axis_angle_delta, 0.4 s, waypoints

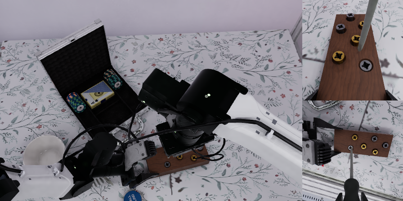R 241 -72 216, 9 10 -99, 33 -94 -6, 23. L 258 -8 36, 18 -85 -49, -98 -21 0, 72. Camera 17 -18 811, 50 1 -87, -3 -100 -2

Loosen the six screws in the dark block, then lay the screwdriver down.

right position: -0.4 1.1 -1.2; rotation: 0.08 0.11 -0.99 59.6; gripper: 0.0
left rotation: -0.25 -0.60 -0.76 0.1; gripper: 3.1
